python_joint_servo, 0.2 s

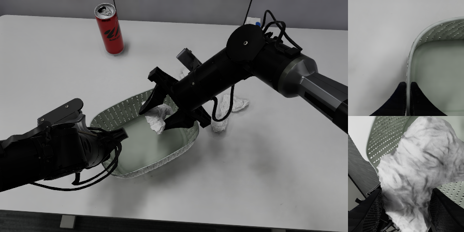R joints 33 108 -82 50 63 23, 266 43 189, -21 70 -69, -30 -71 -63, 46. L joints -51 78 -41 26 48 -96, 212 158 123, 34 5 -94, 51 -85 14, 3. Camera 24 -12 678, 45 3 -89, 8 -100 0
right.servo_j([0.569, 1.886, -1.429, 0.866, 1.108, 0.398])
right.gripper.move(0.046)
left.servo_j([-0.888, 1.367, -0.717, 0.459, 0.839, -1.675])
left.gripper.move(0.003)

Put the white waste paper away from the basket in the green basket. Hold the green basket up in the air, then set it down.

right.servo_j([0.708, 2.030, -1.599, 0.530, 1.073, 0.750])
right.gripper.move(0.002)
left.gripper.move(0.000)
